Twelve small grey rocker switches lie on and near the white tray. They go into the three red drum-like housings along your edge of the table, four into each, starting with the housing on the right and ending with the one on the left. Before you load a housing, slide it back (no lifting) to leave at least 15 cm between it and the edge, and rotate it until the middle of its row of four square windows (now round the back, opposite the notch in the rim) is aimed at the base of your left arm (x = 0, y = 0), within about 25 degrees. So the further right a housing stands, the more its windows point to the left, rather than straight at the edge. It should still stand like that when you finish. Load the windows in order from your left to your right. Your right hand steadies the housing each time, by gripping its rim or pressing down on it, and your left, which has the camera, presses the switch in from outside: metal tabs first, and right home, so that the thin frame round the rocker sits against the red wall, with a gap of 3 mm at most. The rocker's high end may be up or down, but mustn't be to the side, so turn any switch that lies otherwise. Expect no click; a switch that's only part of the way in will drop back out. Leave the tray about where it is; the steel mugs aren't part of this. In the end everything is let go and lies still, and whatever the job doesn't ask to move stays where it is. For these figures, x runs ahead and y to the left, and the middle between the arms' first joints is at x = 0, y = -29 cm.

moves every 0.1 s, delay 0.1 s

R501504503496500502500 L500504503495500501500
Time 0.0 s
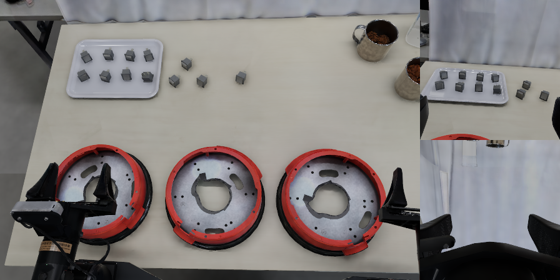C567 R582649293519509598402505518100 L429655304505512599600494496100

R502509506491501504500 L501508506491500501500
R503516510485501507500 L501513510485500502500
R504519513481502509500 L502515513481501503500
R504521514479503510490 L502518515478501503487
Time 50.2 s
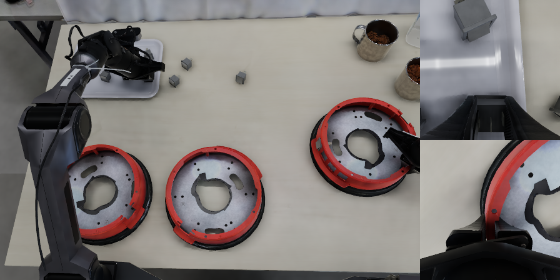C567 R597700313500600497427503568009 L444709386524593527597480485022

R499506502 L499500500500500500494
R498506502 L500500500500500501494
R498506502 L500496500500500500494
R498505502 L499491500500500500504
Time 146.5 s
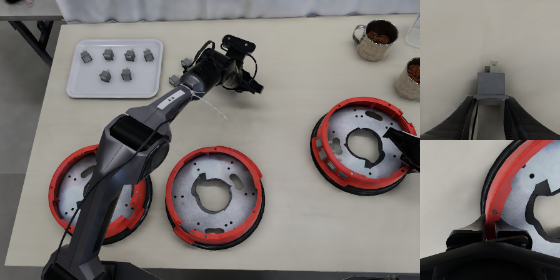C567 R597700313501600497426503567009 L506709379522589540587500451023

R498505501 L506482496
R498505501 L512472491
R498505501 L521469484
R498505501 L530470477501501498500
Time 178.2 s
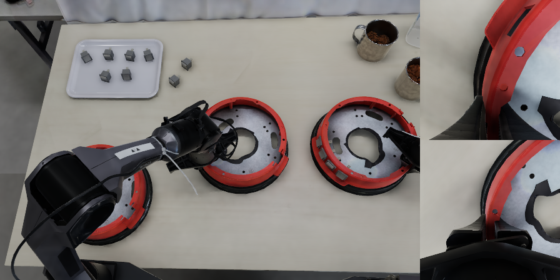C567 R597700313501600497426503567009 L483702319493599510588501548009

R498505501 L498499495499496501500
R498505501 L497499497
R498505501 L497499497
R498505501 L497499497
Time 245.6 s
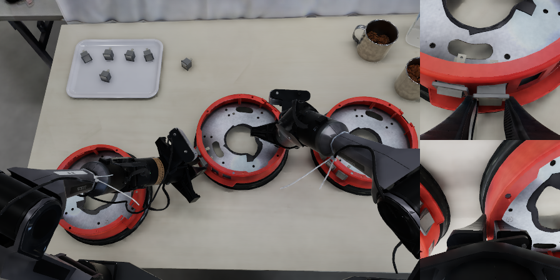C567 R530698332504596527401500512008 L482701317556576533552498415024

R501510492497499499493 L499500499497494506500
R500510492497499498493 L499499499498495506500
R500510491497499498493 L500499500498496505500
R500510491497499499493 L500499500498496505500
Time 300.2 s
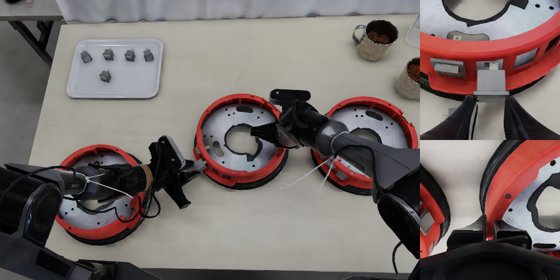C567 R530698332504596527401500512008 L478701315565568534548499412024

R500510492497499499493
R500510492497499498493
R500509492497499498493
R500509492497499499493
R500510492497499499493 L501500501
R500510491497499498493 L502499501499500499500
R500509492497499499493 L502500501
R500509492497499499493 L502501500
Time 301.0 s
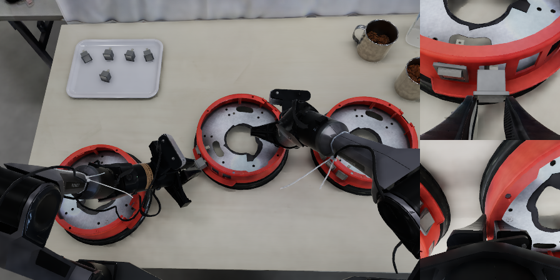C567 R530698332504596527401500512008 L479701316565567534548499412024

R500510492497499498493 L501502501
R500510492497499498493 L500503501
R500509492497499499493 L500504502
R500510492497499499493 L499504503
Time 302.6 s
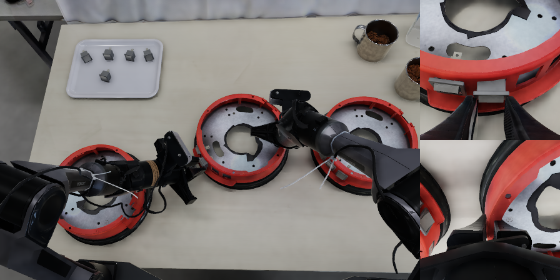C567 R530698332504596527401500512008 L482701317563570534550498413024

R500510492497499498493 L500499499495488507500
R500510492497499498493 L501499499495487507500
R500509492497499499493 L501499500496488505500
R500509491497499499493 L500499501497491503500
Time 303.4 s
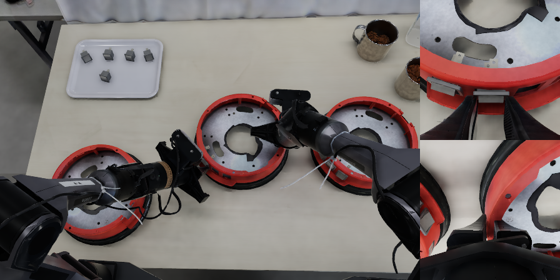C567 R530698332504596527401500512008 L483701317551577539562498422024

R500509492497499499493 L498500500
R500510492497499499493
R500510492497499498493
R500509492497499499493
R500509492497499499493
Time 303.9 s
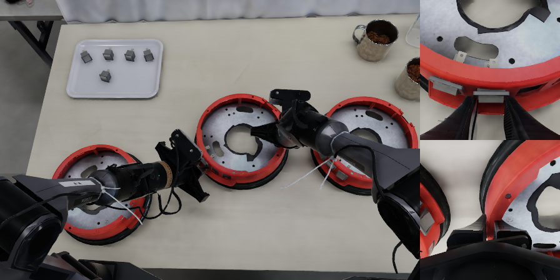C567 R530698332504596527401500512008 L483701317550577539563498423024

R500510492497499498493
R500510492497499498493
R500510492497499499493
R500510491496499499493
R500509492497499498493 L500500499
R500509492497499498493 L501500498
R500509492497499498493 L501500498500500500514
R500510491497499499493 L501500499500500500506
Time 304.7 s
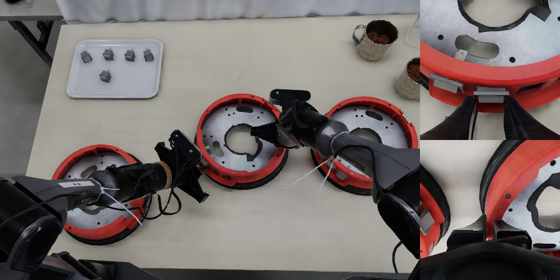C567 R530698332504596527401500512008 L482701317550577539564498423028

R500510492497499499493
R500509492497499498493
R500509492497499498493
R500510492497499499493
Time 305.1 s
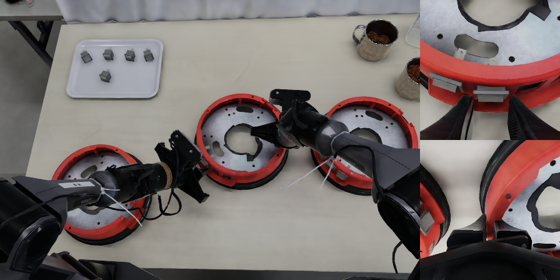C567 R530698332504596527401500512008 L482701317550577539564498423030

R500510492497499499493
R500509492497499498493 L498500498
R500509492497499498493 L495500497
R500510492497499499493 L494500498499501502504
R500510491497499499493 L494500500499501503500
R500509492497499498493 L495501501499502504500
R500509492497499498493 L495500503499502504500
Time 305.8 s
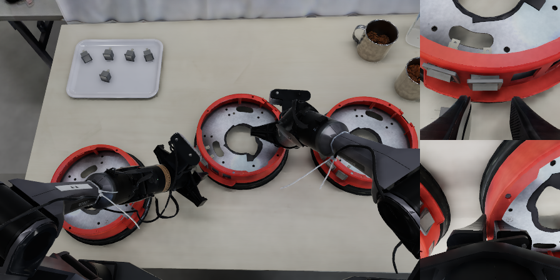C567 R530698332504596527401500512008 L481701314548579537561499421033

R500510492497499499493 L496499504
R500510492497499499493 L496499503
R500509492497499498493 L497498503501499500494
R500509492497499498493 L498498504501499500494
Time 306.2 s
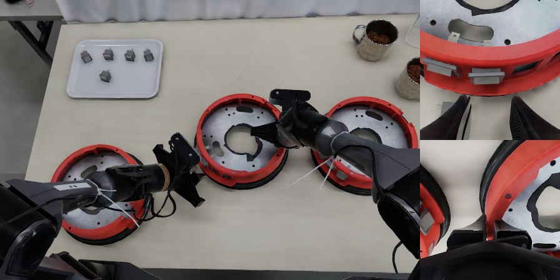C567 R530698332504596527401500512008 L480701315547581536560500420031

R500510491497499499493 L501499505501500500488
R500510492497499499493 L504500506500499500488
R500509492497499498493 L505500507500499500488
R500509492497499498493 L505500508500499500490
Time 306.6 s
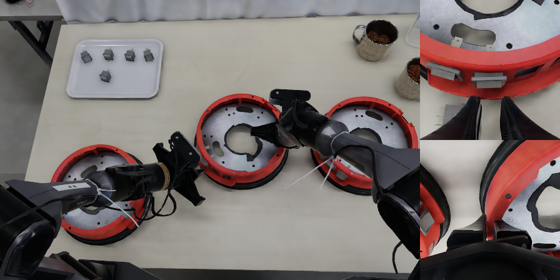C567 R530698332504596527401500512008 L481700316548580537560501420014

R500510492497499499493 L505502505499499501492
R500510492497499499493 L504503504
R500510492497499498493 L503503503
R500509492497499498493 L502504503
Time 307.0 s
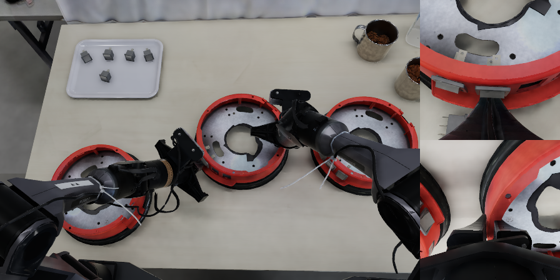C567 R530698332504596527401500512008 L482700317547580537561501421002

R500510492497499499493 L500503501
R500509492497499499493 L497503499
R500509492497499498493 L495502498
R500510492497499498493 L495502498
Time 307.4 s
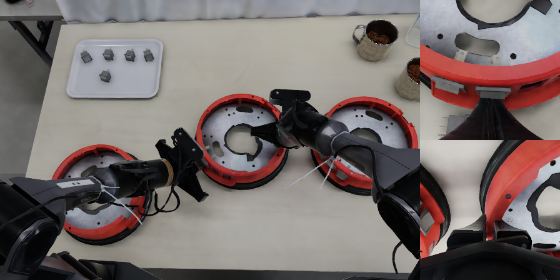C567 R530698332504596527401500512008 L482701317547580537561501421002

R500510492497499499493 L497501499
R500509492497499499493
R500509492497499498493
R500509492497499498493
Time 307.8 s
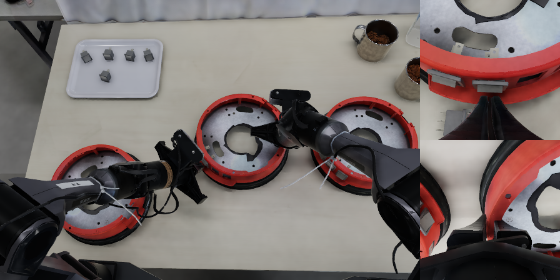C567 R530698332504596527401500512008 L481701316546581536560501420002

R500510492497499499493
R500510492497499499493
R500509491497499498493
R500509492497499498493
R500510492497499499493
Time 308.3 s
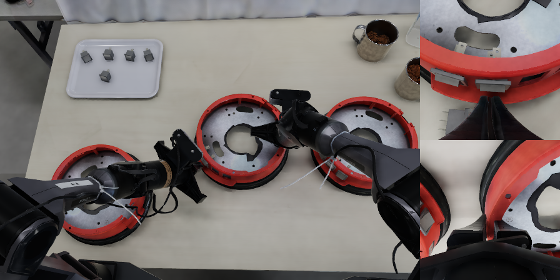C567 R530698332504596527401500512008 L481701316546581536561501420002

R500509492497499499493
R500509492497499498493
R500510492497499498493
R500509492497499499493 L501493502502500498500
R500509492497499499493 L502486504504500497500
R500510492497499498493 L501475509509499497516
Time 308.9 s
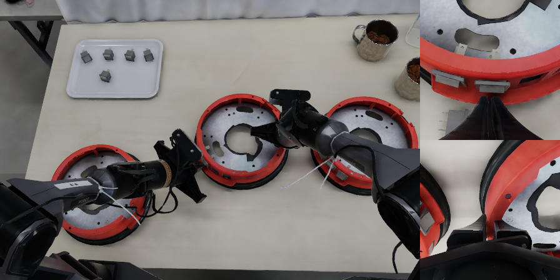C567 R530698332504596527401500512008 L481699317548579538561501421002

R500510492497499498493 L499467512512497498516
R500509492497499499493 L490471510510494506527
R500509491497499499493 L480482504506491514520
R500510492497499498493 L473496506500490520520
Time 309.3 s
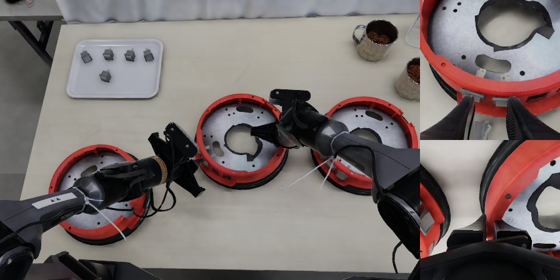C567 R530698332504596527401500512008 L479690320543576549564512424036

R500510492497499498493 L471503511496490522511
R500509492497499499493 L474511509489494522505
R500509492497499499493 L478518504484496520500
R500510492497499498493 L484524498479500517500
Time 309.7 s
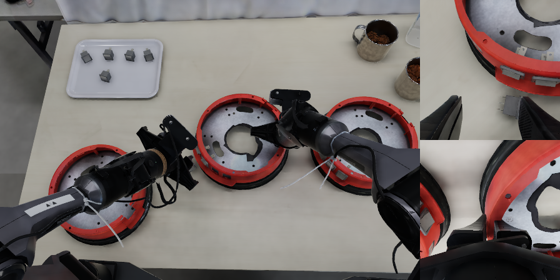C567 R530698332504596527401500512008 L470691323521586546567522429047

R500509492497499498493 L488525496477502514500
R500509492497499499493 L497523493475505509500
R500510491497499499493 L503521492475506504500
R500509492497499498493 L504515492482505502500
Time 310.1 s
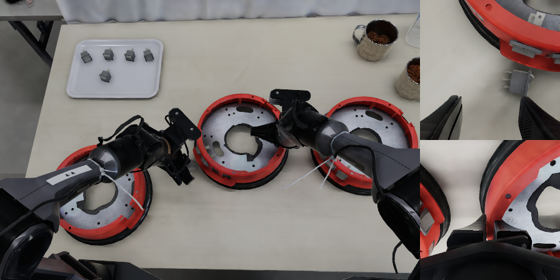C567 R530698332504596527401500512008 L468698322511597523564511424047

R500509492497499498493 L507512493485506499500
R500510492497499499493 L508509494487505498500
R500510492497499499493 L510508495487506497500
R500509492497499498493 L509508495487506496500
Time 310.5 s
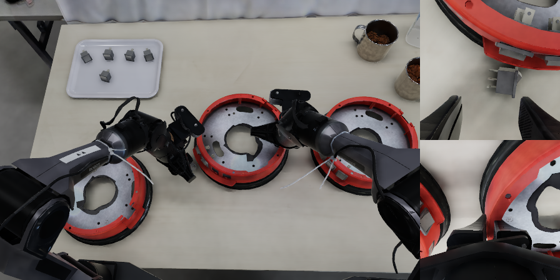C567 R530698332504596527401500512008 L470700321515598510560499420047

R500509492497499498493 L510507495488506496500
R500510492497499499493 L510506495489506495500
R500509492497499499493 L509505495491505496500
R500509492497499498493 L506504495493503497500
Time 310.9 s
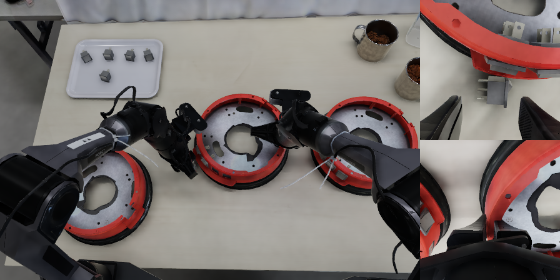C567 R530698332504596527401500512008 L472702321520598500556489418047

R500510492497499498493 L504503496495502499500
R500509492497499499493 L503502496497501500500
R500510491496499499493 L502502496497501500500
R500510492497499498493 L502503497497501500500
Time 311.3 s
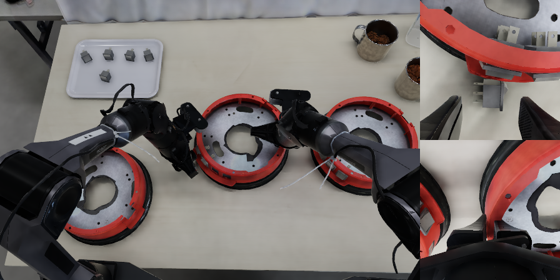C567 R530698332504596527401500512008 L473702321521598498555487418047

R500509492497499498493 L502503497497501500500
R500509492497499498493 L502502497
R500509492497499499493 L501501498
R500510492497499499493
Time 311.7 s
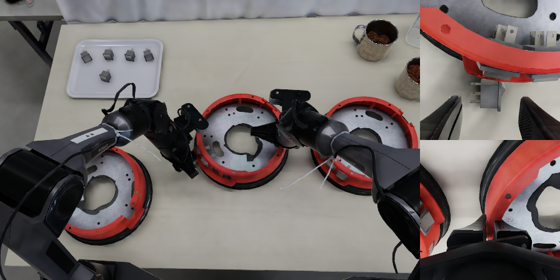C567 R530698332504596527401500512008 L473702321521598496555485418047

R500510492497499498493
R500509492497499498493
R500510492497499499493
R500510492497499499493
R500509492497499498493 L501506500502501501507
R500509492497499498493 L502511500503502502507
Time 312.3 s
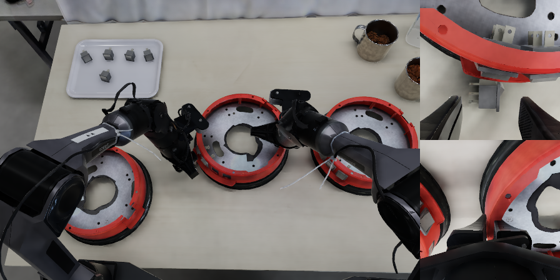C567 R530698332504596527401500512008 L473702321521598496554485418050

R500510491497499499493 L501510501503501502500
R500510491497499499493 L501511500
R500510492497499498493 L500511499
R500509492497499498493 L500512499
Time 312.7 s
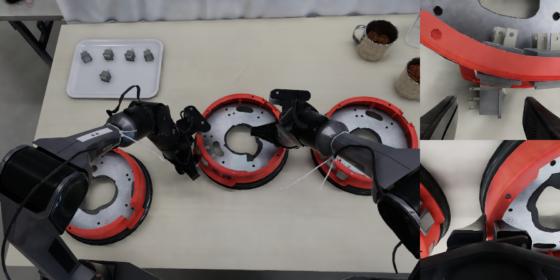C567 R530698332504596527401500512008 L474705321520598497554486417053

R500509492497499499493 L501512499
R500510491496499499493 L501509499
R500510492497499498493 L501509498501501500494
R500509492497499498493 L501509498501501500494
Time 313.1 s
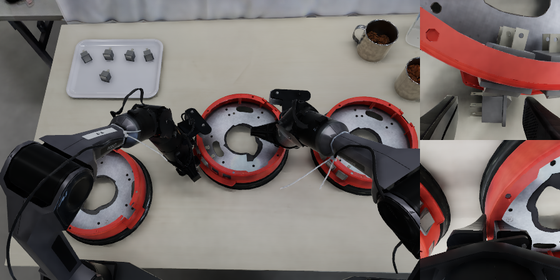C567 R530698332504596527401500512008 L473708321519598497554487417051

R500509492497499498493 L501509498
R500509492497499499493 L501506499
R500509492497499499493 L501503498
R500510492497499498493 L501502498
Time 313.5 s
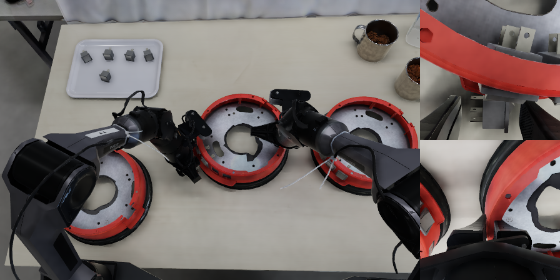C567 R530698332504596527401500512008 L474710321519598497554487417048

R500510492497499498493 L501502498
R500509492497499499493 L501502498
R500509491497499499493
R500510492497499498493
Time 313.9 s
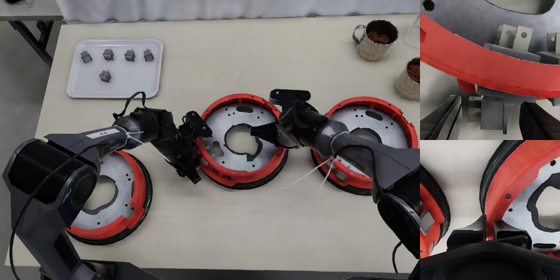C567 R530698332504596527401500512008 L474710320519598497553487416048

R500510492497499498493
R500509491497499499493
R500509492497499499493
R500510492497499498493
R500510492497499498493
R500509492497499499493
R500510491496499499493 L500500500500500500494
R500510491496499498493 L500500500500500500494
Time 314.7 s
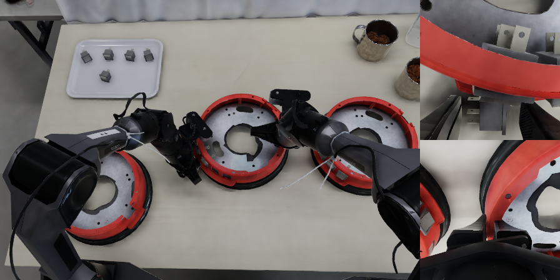C567 R530698332504596527401500512008 L474710320519598497553487416045

R500509492497499498493 L500500500500500500488
R501509492497499498493 L500500500500500500488
R500509492497499499493 L500500500500500500488
R500509492497499499493 L500500500500500500488
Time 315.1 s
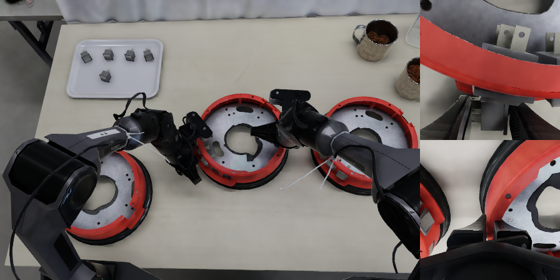C567 R530698332504596527401500512008 L474710320519598497553487416032

R500509492497499498493 L500500500500500500494
R500510492497499498493 L500500500500500500494
R500510492497499499493 L500495500500500500494
R500509492497499499493 L500491500500500500504
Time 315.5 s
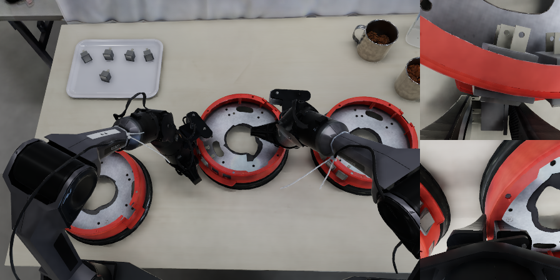C567 R530698332504596527401500512008 L474710320519598498553487416032

R500509492497499498493 L499483500
R500510492497499498493 L499476500
R500510491496499499493 L489477492500503499500
R500509492497499499493 L481482485500505498500
R500509492497499498493 L477488480499506498500
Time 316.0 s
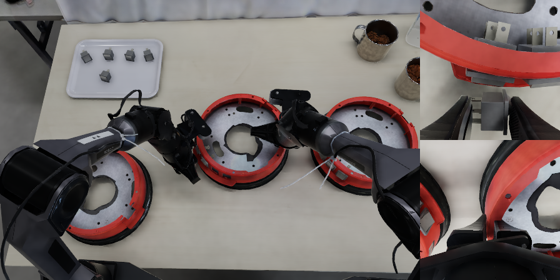C567 R530698332504596527401500512008 L472704318520598497551487415032

R501509492497499498493 L481492485499504499500
R500509492497499499493 L487500490
R500510492497499499493 L491506494499501499500
R500510492497499498493 L493509495
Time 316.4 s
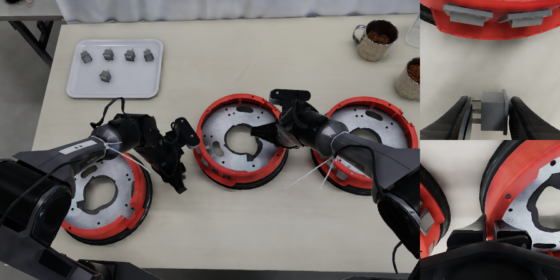C567 R530698332504596527401500512008 L467704312521598494547485413032

R500509491497499498493 L494508498501501499500
R500509492497499499493 L495508499
R500510492496499499493 L495508499
R500510492497499498493 L496508500
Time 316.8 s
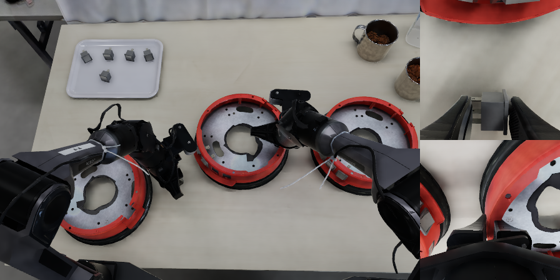C567 R530698332504596527401500512008 L466707311522597495546485412032

R500509492497499498493 L497509501
R500509492497499498493 L498507501
R500510491497499499493 L498506501
R500510492496499499493 L498504501
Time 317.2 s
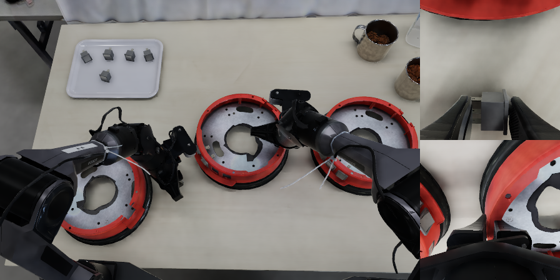C567 R530698332504596527401500512008 L466709311522597495546485412032

R500509492497499498493 L498503501
R500509492497499498493 L498502501
R500509492497499498493 L497502501499500500515
R500510492497499499493 L497501501499500500515
